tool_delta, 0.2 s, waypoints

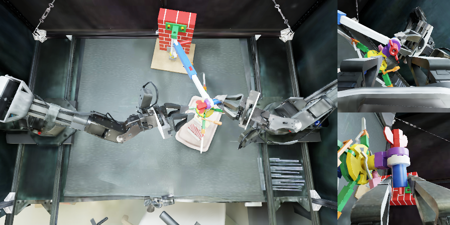R 167 614 187, -88 27 39, -13 -93 35, 18. L 70 616 151, 94 4 34, 26 -71 -65, 39. Camera 877, 1 97 23, 100 -1 0

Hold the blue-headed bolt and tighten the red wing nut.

R500500500500500500482 L500500511498500478501
